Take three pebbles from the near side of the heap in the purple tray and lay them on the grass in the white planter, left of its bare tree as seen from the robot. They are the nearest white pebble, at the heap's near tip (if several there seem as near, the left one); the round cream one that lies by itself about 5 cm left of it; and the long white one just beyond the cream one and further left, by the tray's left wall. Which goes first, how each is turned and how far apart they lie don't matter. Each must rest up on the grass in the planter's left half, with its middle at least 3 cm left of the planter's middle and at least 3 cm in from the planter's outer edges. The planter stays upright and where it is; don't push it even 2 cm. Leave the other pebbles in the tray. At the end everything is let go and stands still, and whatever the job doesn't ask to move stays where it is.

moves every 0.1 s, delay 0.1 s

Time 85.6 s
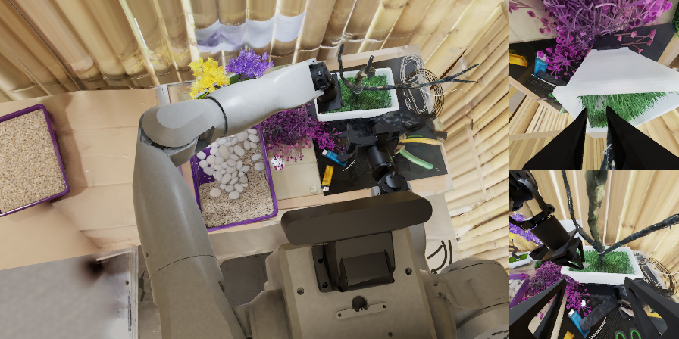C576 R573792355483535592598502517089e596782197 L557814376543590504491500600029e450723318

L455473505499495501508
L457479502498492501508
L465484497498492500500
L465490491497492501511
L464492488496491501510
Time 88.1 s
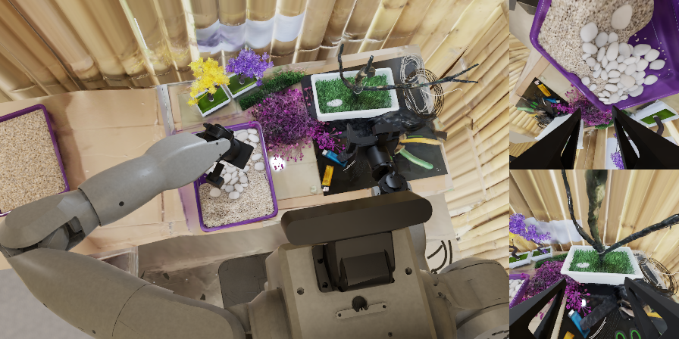C576 R573792355483535592598502517089e596782197 L487811333526596509413519545046e391726265

L475506477496488501500
L478507478495486501500
L479508479494483501500
L480512477494484501500
L479515477495486501500e494506472
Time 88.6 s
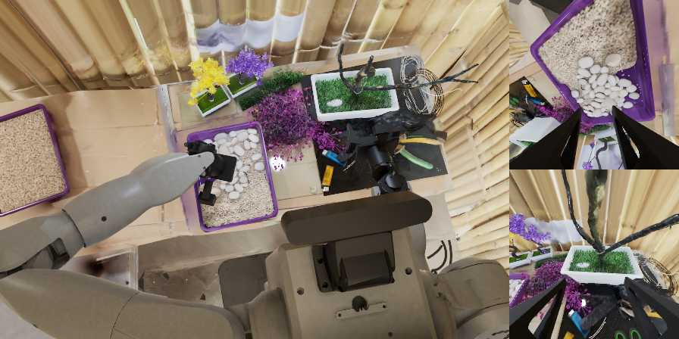C576 R573792355483535592598502517089e596782197 L477814323522597508404520520046e386725254

L481521479497491501500e496510473
L486526479497494500500
L489526480497497500500
L493519487498498500500
L496508495
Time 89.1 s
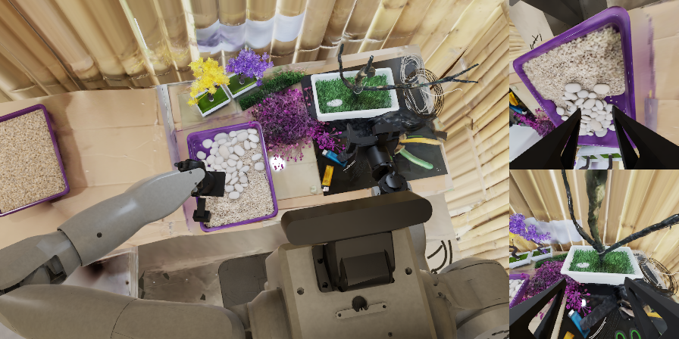C576 R573792355483535592598502517089e596782197 L469825312520598505402519507046e384728245

L498506500501498500500
L498508499e502507494
L498509498e502509494
L500511494498499499500
L501510494
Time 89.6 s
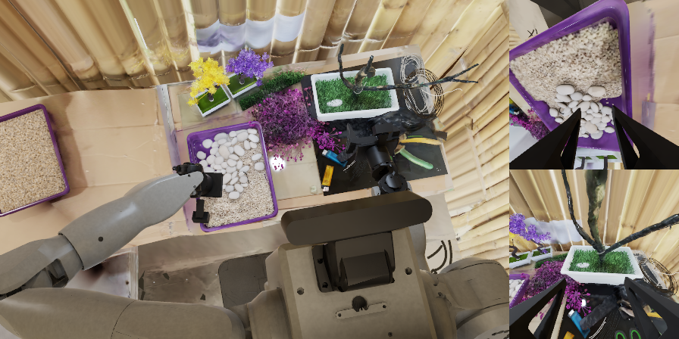C576 R573792355483535592598502517089e596782197 L468829313519598507402519504046e385730243

L500507498
L501506498500499500500
L501506498
L501503498
L501501500
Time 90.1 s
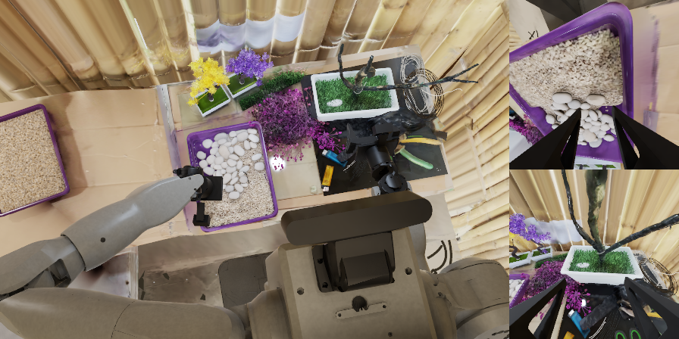C576 R573792355483535592598502517089e596782197 L468831312519598506402519503046e385731242

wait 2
L501502502
L502505502
L502504502
L503505500500499499500
L503506500
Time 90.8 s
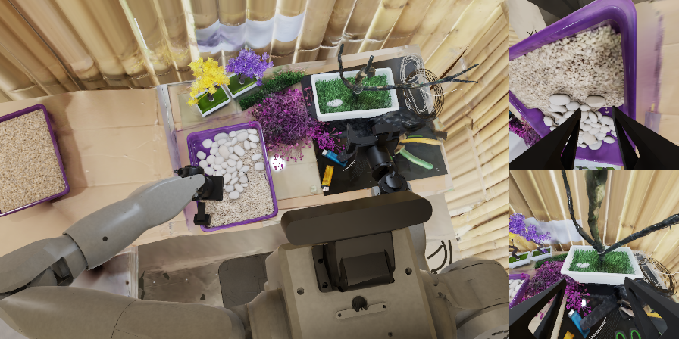C576 R573792355483535592598502517089e596782197 L468833313519598507402519503046e386732243

L502505500
L502505500
L503506501
L502506500
L503505499e503506497
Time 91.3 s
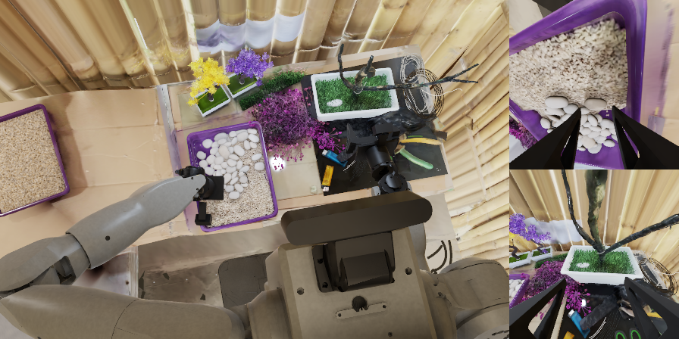C576 R573792355483535592598502517089e596782197 L469836313519598507402519502046e387734244

L502504499
L502506498
L502506498
L502505500
L503505500
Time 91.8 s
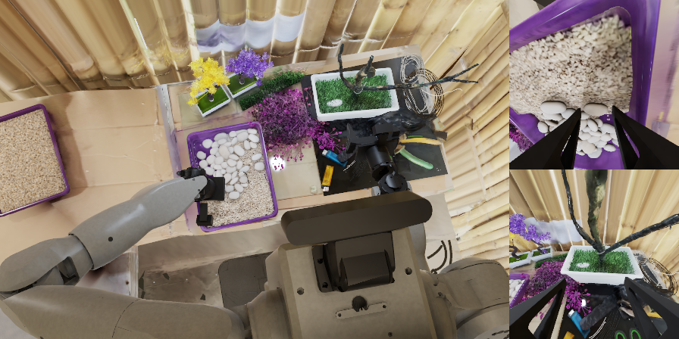C576 R573792355483535592598502517089e596782197 L469838313519598507402519502046e388736243

L502505500
L500500500
hold
hold
hold
L500501500500500500460
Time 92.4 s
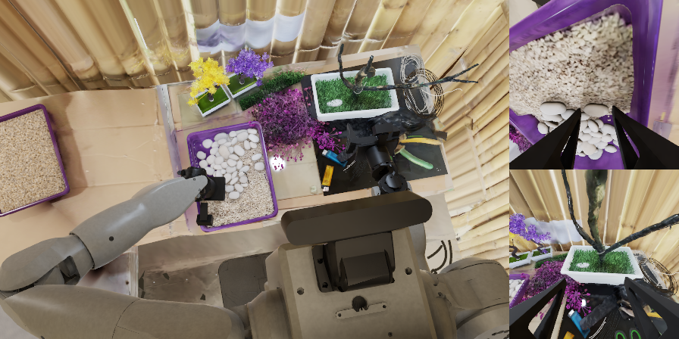C576 R573792355483535592598502517089e596782197 L469838313519598507402519503047e388736244

L500501500500500500460
L500500500500500500468
L501500500500500500473
L501500500500500500473
L501500500500500500473
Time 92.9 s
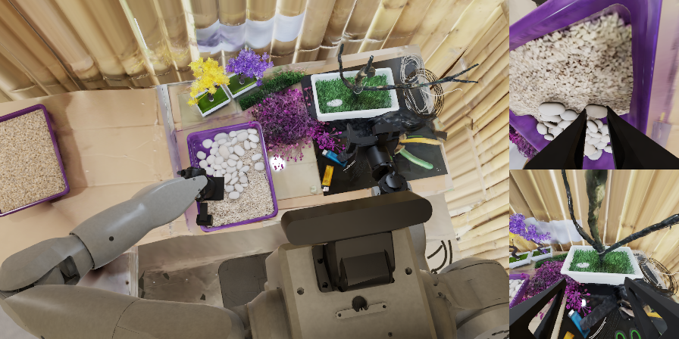C576 R573792355483535592598502517089e596782197 L469838313519598507402519503028e388736243

L500494500
L500488500
L500475500
L498464501
L496474503
L496488505
L496499502
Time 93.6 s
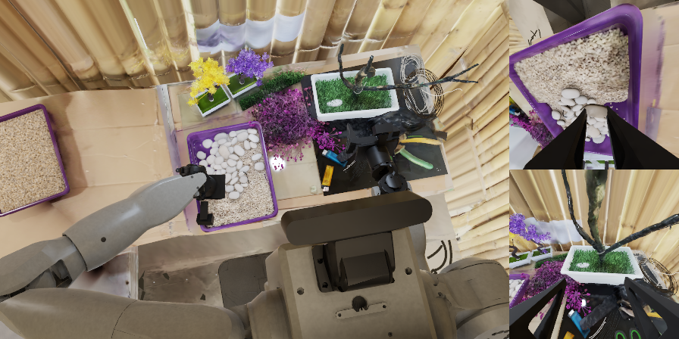C576 R573792355483535592598502517089e596782197 L470828313520598507402520502028e386732242

L498500499
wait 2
L507487508503507499490
L516475517505515498490
L524467525507518497490
L527463533509518497490
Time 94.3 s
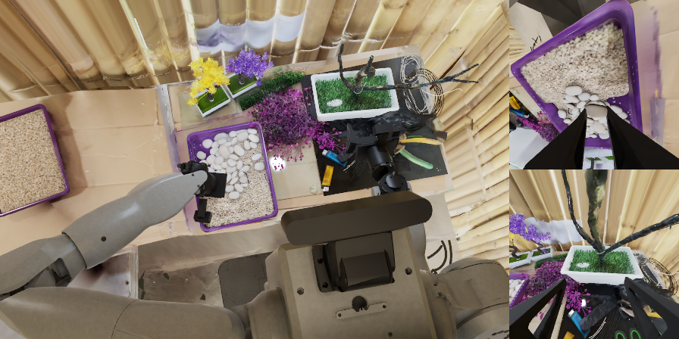C576 R573792355483535592598502517089e596782197 L472824315521598507403520515028e386731245

L531466535509518497490
L534469535508518497490
L533475534507518496490e510491540
L529479532507517497490e510486540
L517485525506512499490e506485531
